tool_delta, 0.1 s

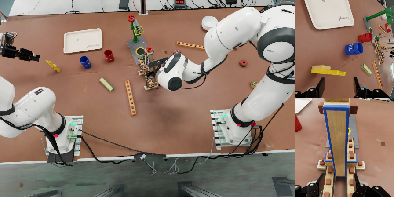R 31 917 583, -25 71 66, 93 0 36, 58. L -714 870 654, 78 62 12, 63 -76 -18, 57. Camera 1030, -1 92 39, 100 1 0

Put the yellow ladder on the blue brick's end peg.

R500500500500500500499 L499505504504512474499
